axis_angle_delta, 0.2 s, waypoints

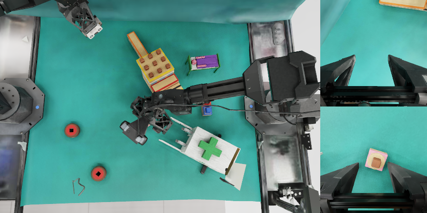R -53 -9 20, -16 13 -98, 62 79 0, 50. L 233 176 197, 15 -17 -97, -78 -62 -1, 56. Camera -145 -12 826, 18 -5 -98, 0 -100 5

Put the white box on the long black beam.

right position: -0.1 -0.1 0.1; rotation: -0.86 -0.23 0.46 0.1; gripper: 5.1
left position: 0.0 0.0 0.0; rotation: -0.75 -0.65 -0.07 0.1; gripper: 5.6
